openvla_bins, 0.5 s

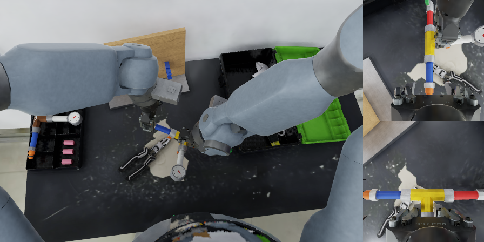R 8 70 876, -29 20 94, 91 37 20, 24. L -77 1 828, 5 36 93, -27 90 -33, 61. Camera 940, 0 -34 -94

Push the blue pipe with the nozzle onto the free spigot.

127 124 130 113 144 167 0 95 106 119 94 174 89 154
